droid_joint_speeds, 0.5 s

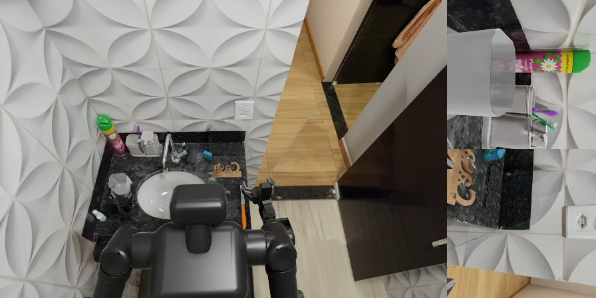R joints 44 -8 -6 -147 -8 27 6, 358 -228 106, 95 15 -28, 16 -99 2, 107. L joints 45 20 13 -118 24 -9 7, 354 391 49, 98 13 -12, 13 -99 0, 75. Camera -154 -47 1223, 51 -3 -86, -3 -100 2

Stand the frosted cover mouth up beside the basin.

[0.00, 0.00, 0.00, 0.00, 0.00, 0.00, 0.00, 0.00, -0.01, 0.05, -0.06, 0.08, 0.01, -0.09, 0.04, 0.36]
